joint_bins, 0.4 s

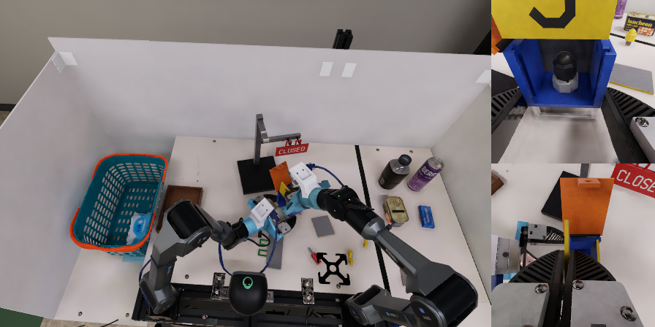R joints 32 74 -54 3 37 -5, 296 -83 170, 50 37 -79, 61 -80 1, 5. L joints -50 114 -35 5 -55 -2, 303 -73 44, 58 -75 -32, -79 -62 0, 80. Camera -142 44 952, 57 2 -82, 6 -100 1

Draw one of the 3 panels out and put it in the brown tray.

128 128 128 128 128 128 0 128 128 128 128 128 128 103
